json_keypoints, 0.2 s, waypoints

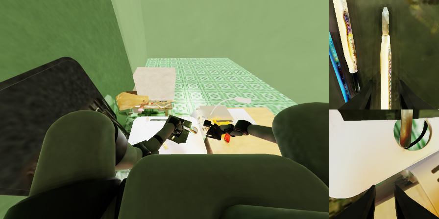R 400 -264 102, 20 38 -90, 88 -47 0, 23. L 453 -37 21, 21 -14 -97, -61 -79 -2, 31. Base. Camera 64 58 726, 69 0 -72, 0 -100 0
{"right": {"points": [375.8, -308.7, 210.7, 381.0, -253.5, 102.2, 418.8, -273.6, 102.2]}, "left": {"points": [427.5, -19.7, 137.4, 437.6, -57.1, 21.1, 468.4, -17.0, 21.8]}, "base": [0.0, 0.0, 0.000]}

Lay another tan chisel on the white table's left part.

{"right": {"points": [376.4, -309.6, 209.9, 380.4, -253.6, 101.5, 419.6, -274.0, 101.4]}, "left": {"points": [426.5, -22.7, 131.5, 435.7, -60.8, 15.4, 466.2, -21.3, 15.5]}}
